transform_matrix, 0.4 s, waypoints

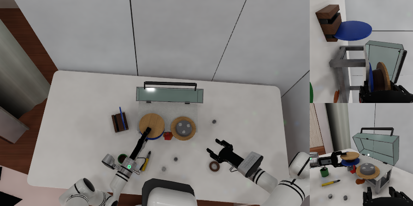R 320 -226 151, 64 64 -43, 71 -71 0, 50. L 386 52 129, 87 -49 0, 0 1 100, 56. Camera 35 32 1284, 39 -1 -92, 0 -100 1
right matrix: 0.302 0.707 0.640 0.320 0.301 -0.707 0.640 -0.226 0.905 -0.001 -0.426 0.151; gripper: 0.050
left matrix: 0.494 0.000 0.870 0.386 0.870 0.005 -0.494 0.052 -0.005 1.000 0.002 0.129; gripper: 0.056

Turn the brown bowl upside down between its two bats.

right matrix: 0.298 0.709 0.640 0.320 0.302 -0.705 0.641 -0.226 0.906 0.002 -0.424 0.151; gripper: 0.051
left matrix: 0.499 0.003 0.866 0.384 0.866 -0.003 -0.499 0.054 0.001 1.000 -0.004 0.127; gripper: 0.048
